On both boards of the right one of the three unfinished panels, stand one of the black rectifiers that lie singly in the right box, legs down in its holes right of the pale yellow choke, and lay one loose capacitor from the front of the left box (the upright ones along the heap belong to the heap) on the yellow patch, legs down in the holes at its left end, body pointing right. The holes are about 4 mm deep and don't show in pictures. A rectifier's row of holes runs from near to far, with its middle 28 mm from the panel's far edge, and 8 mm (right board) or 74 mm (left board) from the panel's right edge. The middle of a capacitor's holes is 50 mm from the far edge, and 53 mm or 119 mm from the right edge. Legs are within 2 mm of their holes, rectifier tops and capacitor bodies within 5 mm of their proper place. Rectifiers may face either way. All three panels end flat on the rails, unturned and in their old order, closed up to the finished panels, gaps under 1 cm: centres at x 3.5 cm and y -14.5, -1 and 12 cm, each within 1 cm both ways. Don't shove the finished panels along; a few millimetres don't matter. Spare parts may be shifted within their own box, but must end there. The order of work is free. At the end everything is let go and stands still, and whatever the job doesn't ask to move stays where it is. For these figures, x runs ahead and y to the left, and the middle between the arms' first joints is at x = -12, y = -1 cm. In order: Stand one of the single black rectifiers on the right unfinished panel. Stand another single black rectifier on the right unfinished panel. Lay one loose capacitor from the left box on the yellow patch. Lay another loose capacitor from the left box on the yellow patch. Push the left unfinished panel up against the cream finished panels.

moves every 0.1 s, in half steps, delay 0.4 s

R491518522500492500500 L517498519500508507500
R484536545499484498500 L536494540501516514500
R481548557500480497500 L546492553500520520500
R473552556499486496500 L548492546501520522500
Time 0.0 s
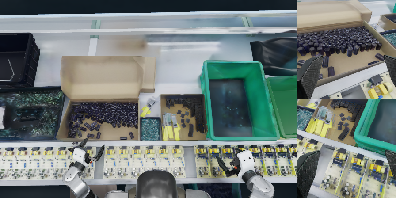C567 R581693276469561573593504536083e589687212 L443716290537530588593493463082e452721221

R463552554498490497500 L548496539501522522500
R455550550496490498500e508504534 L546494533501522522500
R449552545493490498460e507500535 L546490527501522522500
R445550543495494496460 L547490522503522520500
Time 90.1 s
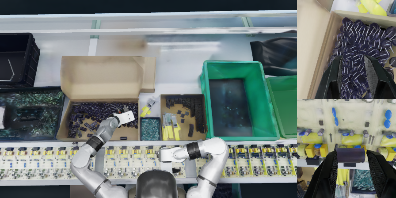C567 R522731276502599511400503493035e565670277 L472732329526577558538547420027e442680264

L447498470479456506500e499502498
L444498467479456506500e499504498
L447496467484458505500
L454494470486464505500
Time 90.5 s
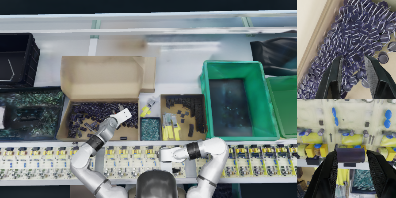C567 R522731276502599511400503493035e565670277 L464733325509585552556539427027e442678264

L461496472488470504500
L462498476489476506500
Re497490500 L468498482492480503500
Re497490500 L475498487495484504500
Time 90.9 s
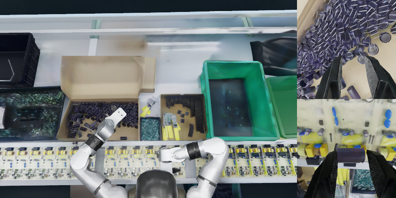C567 R522731276502599511400503493035e565669277 L456733319496590543572533438027e442678264

L477496490495486504500
L478498491495488504500
L478498491497490502500
L484496495497492502500
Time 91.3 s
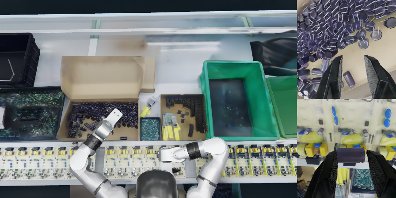C567 R522731276502599512400503493035e565669277 L452733316490593537578530445027e441678264

L482498493497490502500
L485498494498492504500
L492498499e500490500
L494498502e500490500
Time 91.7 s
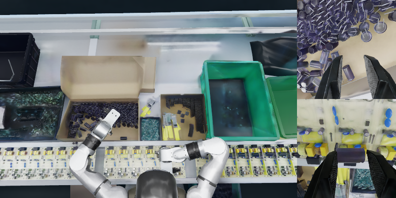C567 R522731276502599511400503493035e564668277 L450733314488594533581529449027e441678263

L493500500
L490502500
L491500502
L493500500
